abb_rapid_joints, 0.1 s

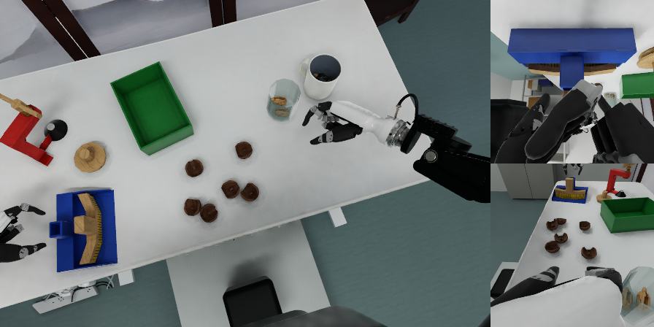R joints 38 -59 19 88 -57 -1 16, 404 -217 136, -7 88 -47, 100 8 0, 36, tips -18 136 187, -13 184 188, -25 143 149, -46 147 143, -68 151 138. L joints -87 66 59 -75 45 16 -41, 357 385 102, -9 -76 -64, 99 -11 0, 59, tips 43 106 189, 42 196 191, 49 130 148, 69 135 140, 89 138 129. Camera 191 -17 810, 26 -7 -96, -26 -96 0
T_ROB_R: MoveAbsJ [38.1,-58.8,18.7,87.9,-57.0,-1.2,16.1], vmax, fine, tool0;
T_ROB_R: g_MoveTo 36.4;
T_ROB_R: Set_thumb [-18.1,136.0,186.6];
T_ROB_R: Set_index [-13.2,184.2,188.5];
T_ROB_R: Set_middle [-24.9,142.5,149.0];
T_ROB_R: Set_ring [-46.3,147.4,143.3];
T_ROB_R: Set_little [-67.7,150.8,138.2];
T_ROB_L: MoveAbsJ [-87.2,66.0,59.1,-74.6,44.9,16.0,-41.4], vmax, fine, tool0;
T_ROB_L: g_MoveTo 58.7;
T_ROB_L: Set_thumb [43.1,105.7,189.2];
T_ROB_L: Set_index [41.7,196.3,191.0];
T_ROB_L: Set_middle [49.3,130.4,148.4];
T_ROB_L: Set_ring [69.3,134.6,140.2];
T_ROB_L: Set_little [89.3,137.9,129.4];

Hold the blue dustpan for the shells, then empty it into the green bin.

T_ROB_R: g_MoveTo 42.4;
T_ROB_R: Set_thumb [-18.1,136.6,186.4];
T_ROB_R: Set_index [-13.3,183.6,188.5];
T_ROB_L: MoveAbsJ [-84.8,67.0,55.1,-74.3,47.1,14.6,-40.3], vmax, fine, tool0;
T_ROB_L: g_MoveTo 55.4;
T_ROB_L: Set_index [41.4,197.2,190.6];
